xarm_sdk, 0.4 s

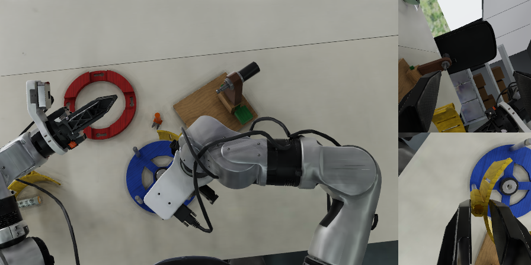R 206 8 122, -19 18 -96, 69 73 0, 15. L 343 123 192, 47 -87 13, -38 -7 92, 69. Camera 87 -5 919, 26 -2 -97, -6 -100 0
right.set_servo_cartesian([206.4, 8.0, 121.8, -179.9, -15.5, 136.5])
right.set_gripper_position(153)
left.set_servo_cartesian([343.3, 122.8, 192.5, 82.2, -21.5, 31.0])
left.set_gripper_position(721)

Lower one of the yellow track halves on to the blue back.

right.set_servo_cartesian([206.3, 7.9, 114.7, -180.1, -15.2, 136.7])
right.set_gripper_position(0)
left.set_servo_cartesian([343.2, 122.8, 192.5, 82.2, -21.4, 31.0])
left.set_gripper_position(730)
